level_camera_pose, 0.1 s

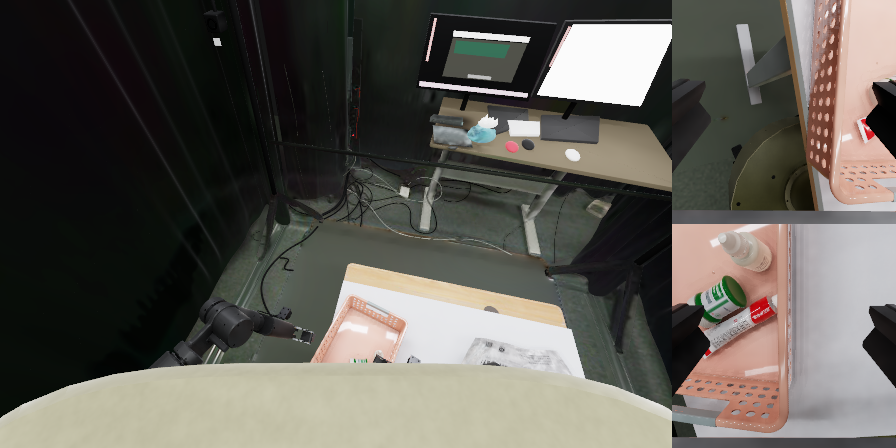R 151 859 207, -10 95 30, 85 24 -47, 78. L -110 863 324, 41 89 20, 86 -31 -40, 78. Base. Camera 988, 0 75 66, 100 1 0
R538715302490595530585524453078 L472716331541589520586469460078 B500500500

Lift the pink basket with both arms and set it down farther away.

L482715324546588512582464455078
